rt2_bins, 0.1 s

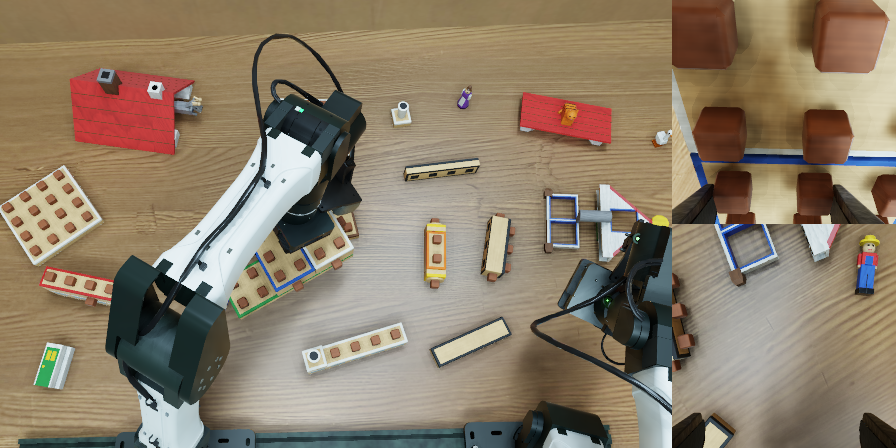R 189 -318 172, 37 -20 -91, -49 -87 0, 64. L 294 98 149, -9 22 -97, -87 -49 -2, 45. Camera 34 36 906, 34 -1 -94, -3 -100 0

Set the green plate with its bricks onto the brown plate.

0 128 128 128 128 128 128 78 132 122 122 129 129 117 255
